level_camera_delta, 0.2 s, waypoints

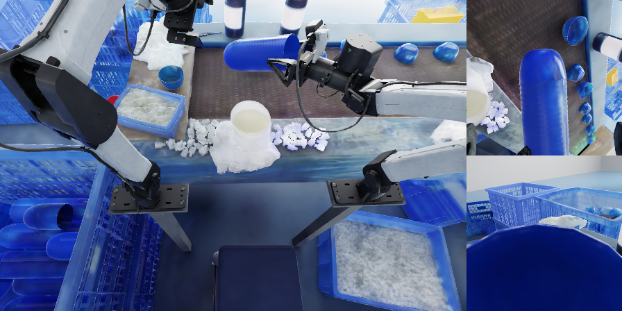R 138 418 543, -81 7 58, 58 5 81, 87. L -59 340 542, 37 80 47, 23 -57 79, 98. Camera 665, 3 87 50, 100 -3 0

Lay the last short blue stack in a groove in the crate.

R462470505521491511486 L506498502500500500501
